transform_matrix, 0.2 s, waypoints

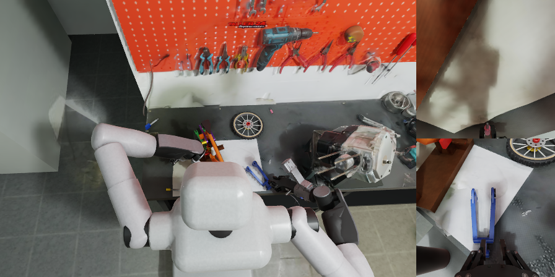R 244 -275 54, 52 46 -72, 59 -80 -9, 23. L 386 178 26, 29 40 -87, -81 59 0, 10. Camera -117 42 1152, 47 -3 -88, -5 -100 1
right matrix: 0.617 0.589 0.522 0.244 0.373 -0.803 0.464 -0.275 0.693 -0.092 -0.716 0.054; gripper: 0.023
left matrix: -0.512 -0.809 0.288 0.386 -0.706 0.587 0.396 0.178 -0.490 0.000 -0.872 0.026; gripper: 0.010

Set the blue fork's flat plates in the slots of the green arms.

right matrix: 0.617 0.588 0.523 0.244 0.374 -0.804 0.463 -0.276 0.693 -0.090 -0.716 0.054; gripper: 0.024
left matrix: -0.513 -0.807 0.292 0.388 -0.703 0.590 0.398 0.178 -0.494 -0.001 -0.870 0.022; gripper: 0.000
